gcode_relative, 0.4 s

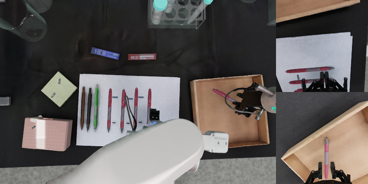R 440 -330 45, 0 -1 -100, -84 54 -1, 20. L 389 -71 47, 1 0 -100, -98 17 -1, 3. Camera 463 -31 594, 4 -2 -100, -7 -100 2

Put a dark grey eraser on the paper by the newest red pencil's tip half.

T1 G91 G1 X-1.0 Y1.6 Z0.1 A0.3 B0.0 C-0.2 S19.9
T2 G91 G1 X0.2 Y-7.6 Z-5.0 A0.2 B0.0 C2.7 S0.0
